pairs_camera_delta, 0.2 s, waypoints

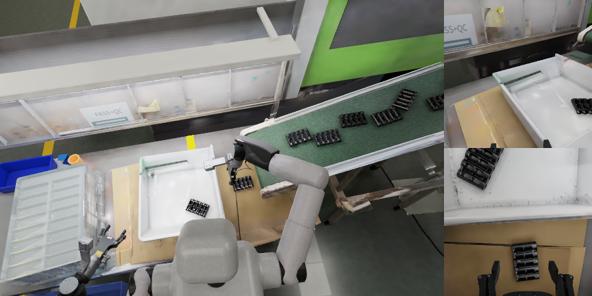R 38 138 1277, -14 50 85, -12 -86 49, 70. L -462 358 1118, 26 -56 79, 96 25 -14, 70. Camera 1334, -1 -54 -84

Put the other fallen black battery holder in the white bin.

R: position x=+43 y=+26 z=+85 rotation rx=+1.4 ry=-3.1 rz=-4.6 grip=+1 | L: position x=+0 y=+1 z=+0 rotation rx=+0.1 ry=+0.0 rz=+0.0 grip=+1
